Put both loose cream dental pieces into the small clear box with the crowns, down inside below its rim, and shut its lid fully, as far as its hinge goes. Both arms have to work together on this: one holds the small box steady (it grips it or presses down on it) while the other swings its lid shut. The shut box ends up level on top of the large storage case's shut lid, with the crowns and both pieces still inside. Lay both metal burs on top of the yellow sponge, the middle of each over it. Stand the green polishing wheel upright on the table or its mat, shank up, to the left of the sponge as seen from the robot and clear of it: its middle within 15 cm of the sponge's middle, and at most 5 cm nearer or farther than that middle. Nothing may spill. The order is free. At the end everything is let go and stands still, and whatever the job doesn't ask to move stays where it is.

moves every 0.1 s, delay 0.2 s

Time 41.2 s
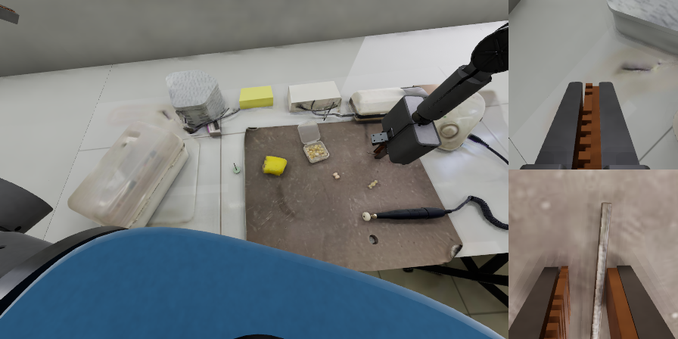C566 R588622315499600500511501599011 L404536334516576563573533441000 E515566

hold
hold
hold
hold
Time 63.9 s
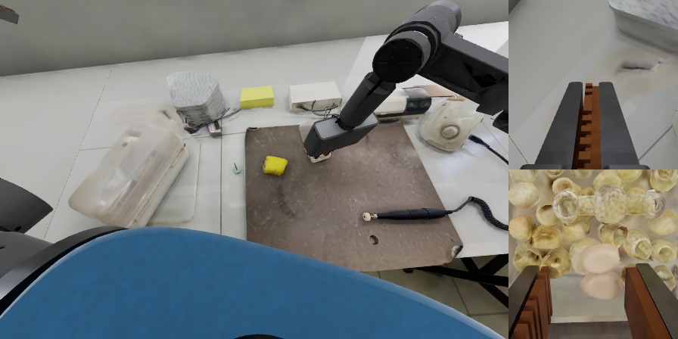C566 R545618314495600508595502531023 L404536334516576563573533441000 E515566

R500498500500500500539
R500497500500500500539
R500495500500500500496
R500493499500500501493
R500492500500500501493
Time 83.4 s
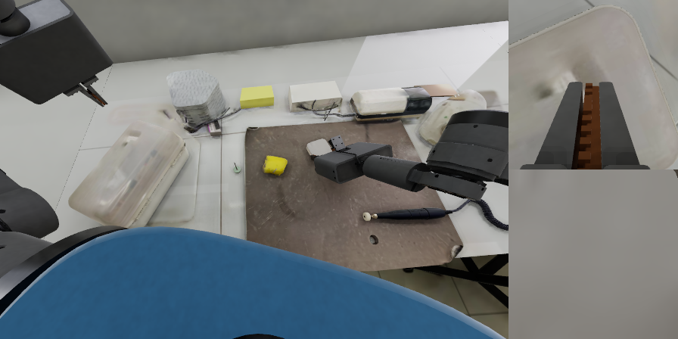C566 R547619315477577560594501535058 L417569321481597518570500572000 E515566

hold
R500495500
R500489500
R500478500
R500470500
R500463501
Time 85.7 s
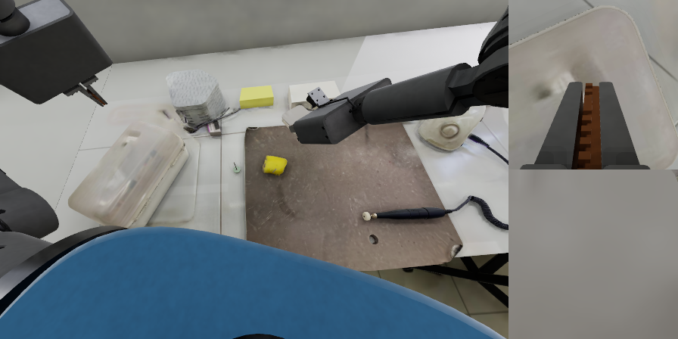C566 R523586319464578550581500559058 L417569321481597518569500572000 E514566

R430500490501483502500
R441499489501486502500
R455499490501489501500
R473500493501494501500
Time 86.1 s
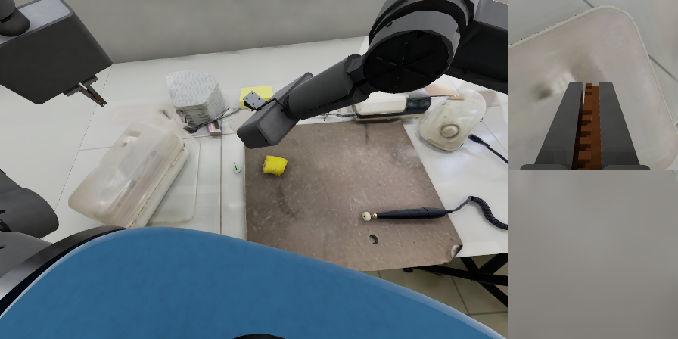C566 R492586316450577540562500578058 L417569321481597518569500572000 E514566

R490501497
hold
hold
hold
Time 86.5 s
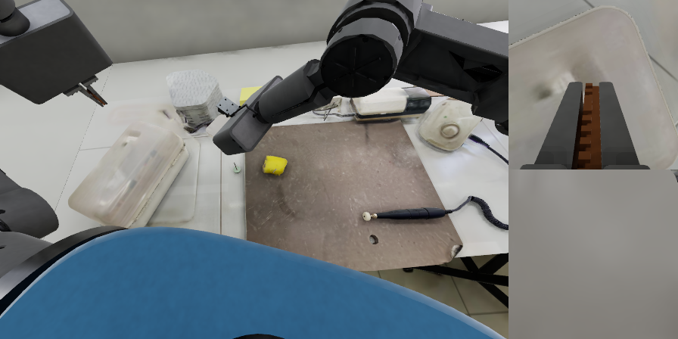C566 R482586313446576536556500583058 L417569321481597518569500572000 E514566

hold
B498505505
B497509510
B495514514
B494517515
B493517517
B493517517
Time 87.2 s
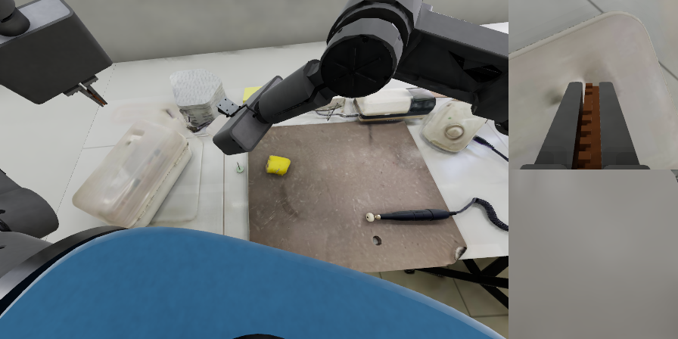C566 R477583312446576536556500583058 L412566320481597518569500572000 E514566

B493517517
B493517517
B493517517
B493517517
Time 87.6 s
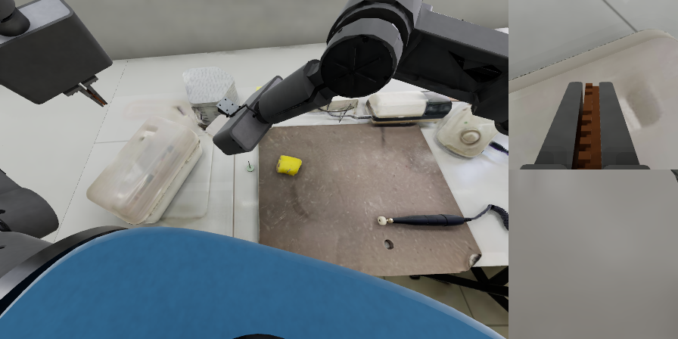C566 R477584310446576536556500583058 L411567319481597518570500572000 E514566

B493517517
B493518517
B493518517
B493518516
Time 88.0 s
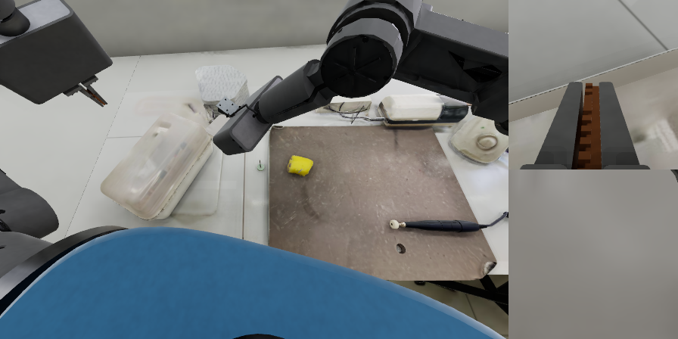C565 R479582314446576536556500583058 L414565322481597518569500572000 E514566

B494517516
B494517517
B493517517
B493517517
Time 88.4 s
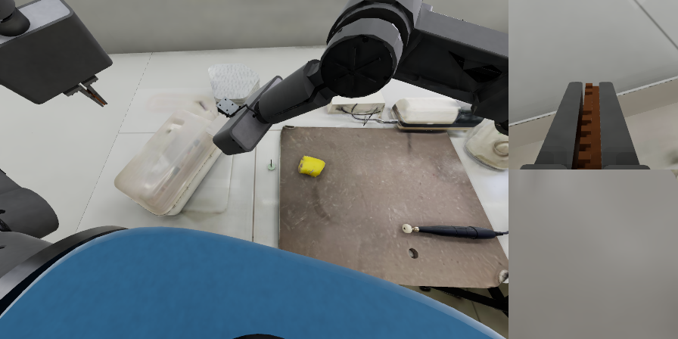C566 R482582312446576536557500582058 L417565321481597518570500571000 E514566

B493517517
B493517517
B493517517
B493517517
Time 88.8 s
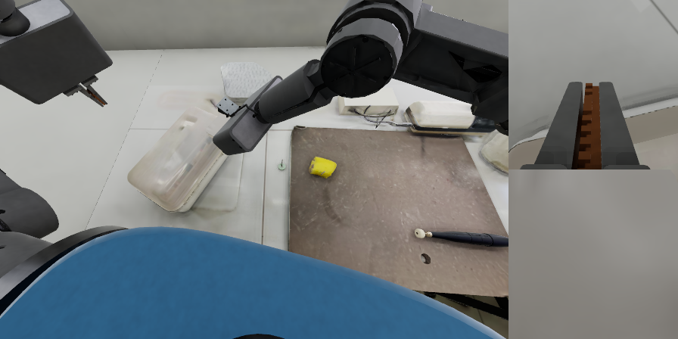C565 R476586314446576536556500583058 L411569322481597518570500572000 E514566

B493518517
B493518517
B493518516
B493517516
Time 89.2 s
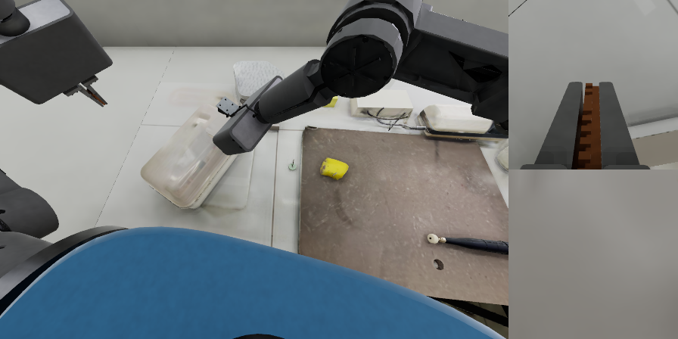C566 R480580310446576536556500583058 L415563318481597518569500572000 E514566

B493517516
B494517517
B494517517
B494517517
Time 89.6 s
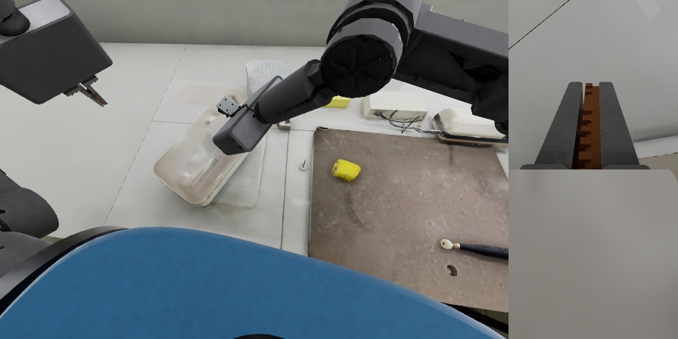C565 R481582311446576536556500583058 L416565319481597518569500572000 E514566

B493517517
B493518517
B495513512
B497509507
